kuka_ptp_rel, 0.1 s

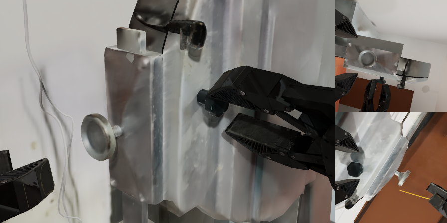R joints 25 -116 -73 -151 35 59 80, 421 -170 555, 100 -2 1, 1 54 84, 52. L joints -91 25 -27 -74 70 66 -51, 510 -2 517, 1 -100 0, -98 -1 21, 65. Camera 188 157 695, 65 -68 -35, -72 -69 0

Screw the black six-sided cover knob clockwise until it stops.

R: PTP_REL {A1 -2.75, A2 1.34, A3 0.08, A4 2.59, A5 -0.82, A6 -14.54, A7 -0.70}
R: GRIP(51.8)
L: GRIP(64.3)
